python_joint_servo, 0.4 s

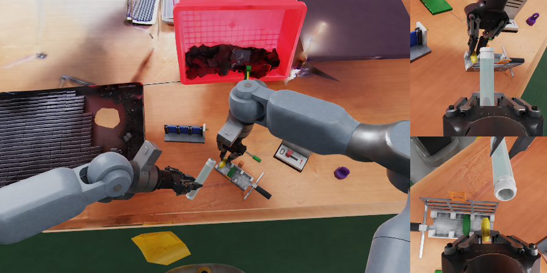R joints 28 59 -78 80 12 7 -70, 473 -90 35, -16 13 -98, 61 79 1, 15. L joints -17 -34 70 -114 -98 36 -3, 389 3 85, 12 -64 -76, -75 -56 36, 25. Camera 155 0 901, 43 -3 -90, -5 -100 1
right.servo_j([0.488, 1.038, -1.361, 1.393, 0.204, 0.125, -1.216])
right.gripper.move(0.015)
left.servo_j([-0.298, -0.599, 1.226, -1.994, -1.712, 0.627, -0.054])
left.gripper.move(0.025)

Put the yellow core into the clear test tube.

right.servo_j([0.615, 0.899, -1.357, 1.751, 0.013, -0.088, -1.097])
right.gripper.move(0.000)
left.gripper.move(0.000)
